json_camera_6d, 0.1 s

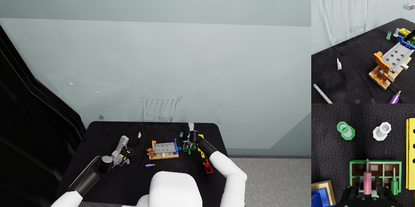R 265 341 1283, 0 42 91, 100 8 -4, 29. L -170 341 1088, 44 -2 90, 81 43 -39, 23. Camera 1197, 3 -70 -71
{"right": {"position": [0.265, 0.341, 1.283], "rotation": [0.094, -0.906, 0.413, 0.996, 0.085, -0.041], "gripper": 0.029}, "left": {"position": [-0.170, 0.341, 1.088], "rotation": [0.377, -0.903, -0.204, 0.814, 0.428, -0.392], "gripper": 0.023}}

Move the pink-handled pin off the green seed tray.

{"right": {"position": [0.265, 0.342, 1.286], "rotation": [0.095, -0.905, 0.414, 0.995, 0.085, -0.043], "gripper": 0.000}, "left": {"position": [-0.170, 0.341, 1.088], "rotation": [0.377, -0.903, -0.205, 0.814, 0.429, -0.392], "gripper": 0.023}}
